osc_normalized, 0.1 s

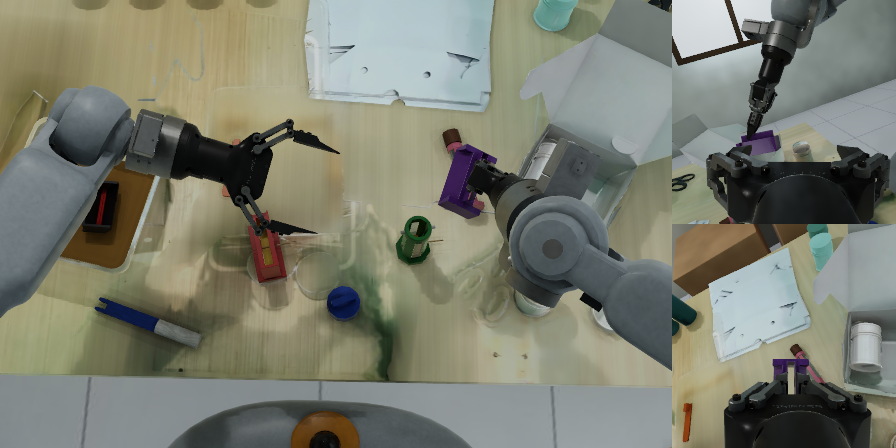R 531 -193 197, 60 13 -79, -27 -89 -36, 11. L 475 2 234, -19 -96 -20, -93 24 -27, 101. Camera 91 -19 1251, 32 1 -95, 3 -100 0

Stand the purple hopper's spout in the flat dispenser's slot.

[-0.019, 0.033, -0.001, 0.037, -0.008, 0.006, 1.00, -0.007, 0.013, -0.024, -0.013, 0.023, -0.004, -1.00]
